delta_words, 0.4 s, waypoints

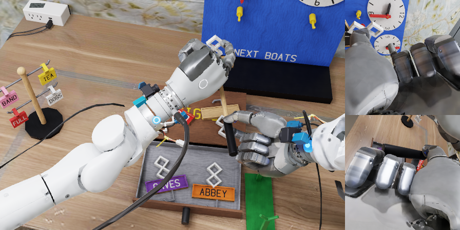R 106 630 457, -89 8 45, -5 -100 7, 12, tips -39 -149 230, -39 -171 232, -15 -140 134, 6 -140 130, 26 -146 123. L 82 597 622, 10 17 98, 69 -72 5, 41, tips -44 146 226, -45 199 227, -16 156 126, 5 157 121, 24 162 112. Camera 883, 0 80 60, 100 0 0

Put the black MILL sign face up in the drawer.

R right 0 close 12t500501500i500500500r500500500 L right 9 down 10 away 29 tipaway 1 close 1
